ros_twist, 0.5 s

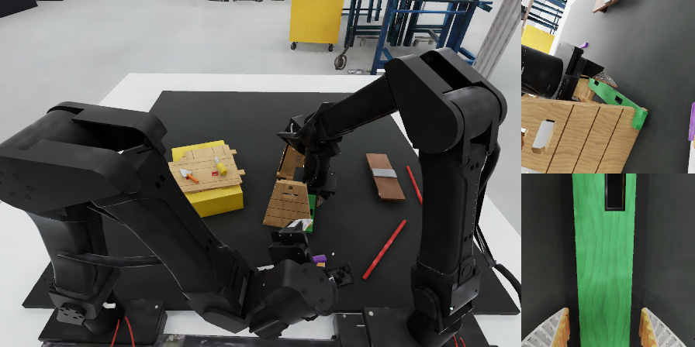R 316 -118 25, 12 -3 -99, -18 -98 1, 35. L 110 -90 117, 84 -48 -26, -44 -33 -84, 90. Camera -208 -4 563, 76 3 -65, 4 -100 0

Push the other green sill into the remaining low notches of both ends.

right_twist: {linear: {x: 0.002, y: 0.002, z: 0.002}, angular: {x: 0.01, y: 0.00, z: 0.00}}
right_gripper: {position: 0.035}
left_twist: {linear: {x: 0.000, y: 0.000, z: 0.000}, angular: {x: 0.00, y: 0.00, z: 0.00}}
left_gripper: {position: 0.090}
